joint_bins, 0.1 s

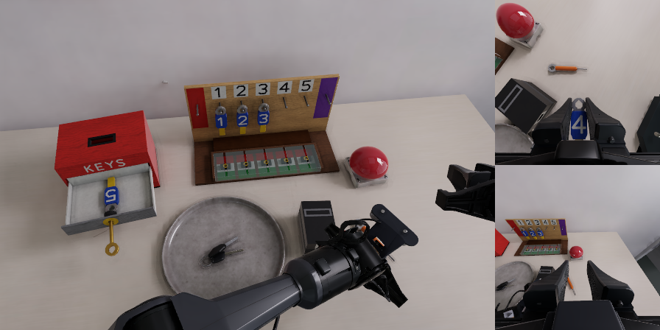R joints -10 44 -45 1 36 -1, 264 -322 308, 86 -4 -50, -5 -100 -1, 32. L joints -69 134 -110 4 43 -10, 231 -226 81, 26 -41 -87, -86 -50 -2, 24. Camera 14 24 698, 61 -7 -79, -12 -99 0

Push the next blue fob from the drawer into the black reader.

128 128 128 128 128 128 83 127 133 129 127 122 128 0
